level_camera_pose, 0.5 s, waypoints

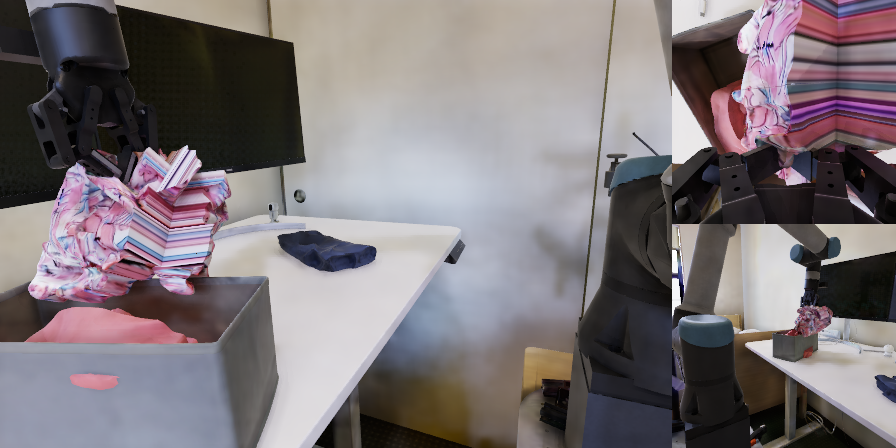R -234 35 416, 11 99 -4, 39 -1 92, 0. Camera 284, -1 23 97, 100 5 0
R442509354511599496539499592000

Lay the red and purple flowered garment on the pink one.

R440509346511599496539499592000
